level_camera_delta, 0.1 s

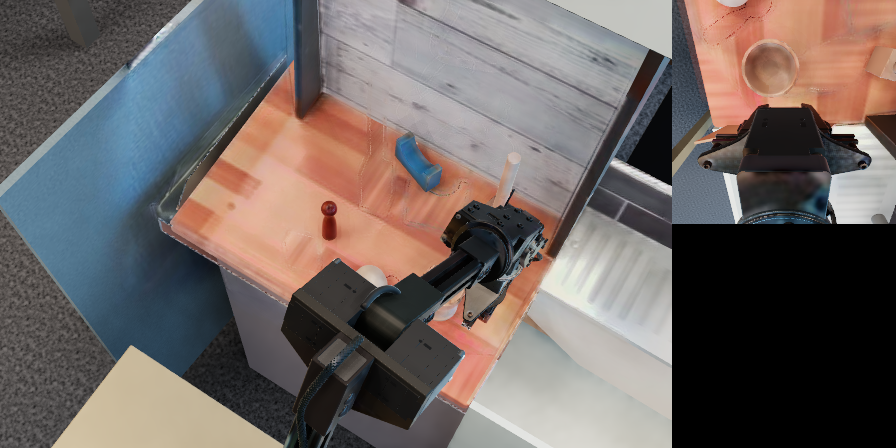R 150 836 318, 1 100 1, 56 -1 83, 29. Camera 897, 0 90 43, 100 0 0

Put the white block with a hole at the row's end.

R499530494499498500471
